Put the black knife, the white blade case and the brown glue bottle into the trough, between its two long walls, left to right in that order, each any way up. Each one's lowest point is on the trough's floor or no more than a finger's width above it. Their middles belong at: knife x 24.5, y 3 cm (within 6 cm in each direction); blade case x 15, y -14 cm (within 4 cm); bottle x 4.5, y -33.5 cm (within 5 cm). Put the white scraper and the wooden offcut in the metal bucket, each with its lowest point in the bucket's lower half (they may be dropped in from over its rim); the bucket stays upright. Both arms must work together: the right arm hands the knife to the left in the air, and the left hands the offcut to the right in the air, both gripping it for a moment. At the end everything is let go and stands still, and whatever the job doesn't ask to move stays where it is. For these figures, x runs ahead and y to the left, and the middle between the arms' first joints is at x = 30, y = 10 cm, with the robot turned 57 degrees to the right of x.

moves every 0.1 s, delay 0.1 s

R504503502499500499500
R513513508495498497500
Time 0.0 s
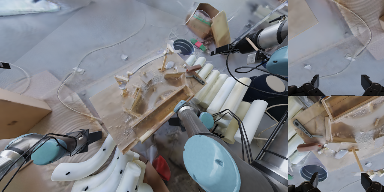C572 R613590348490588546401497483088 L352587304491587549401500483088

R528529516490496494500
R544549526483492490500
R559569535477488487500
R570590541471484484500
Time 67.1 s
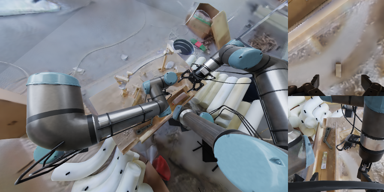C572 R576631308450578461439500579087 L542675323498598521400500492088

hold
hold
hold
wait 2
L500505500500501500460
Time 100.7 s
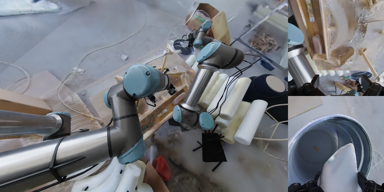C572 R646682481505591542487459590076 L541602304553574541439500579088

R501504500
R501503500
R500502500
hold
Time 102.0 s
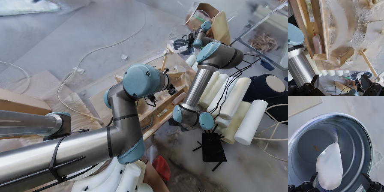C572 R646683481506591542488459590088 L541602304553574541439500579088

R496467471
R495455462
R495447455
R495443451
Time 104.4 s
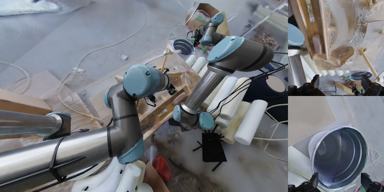C572 R644660461505591542488459590088 L541602304553574541439500579088

hold
hold
hold
hold
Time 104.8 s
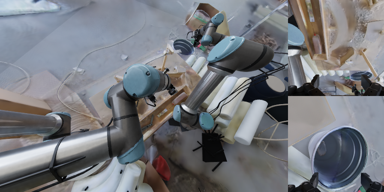C572 R644660461505591542488459590088 L541602304553574541439500579088

done
